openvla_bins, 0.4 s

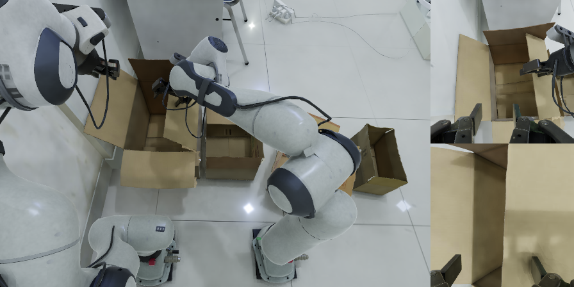R -197 -168 963, -58 35 74, 82 25 52, 88. L -299 -187 659, -1 2 100, 100 9 1, 44. Camera 1165, 2 -47 -88

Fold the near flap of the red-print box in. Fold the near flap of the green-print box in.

165 125 120 131 136 122 255 143 123 147 121 130 157 1
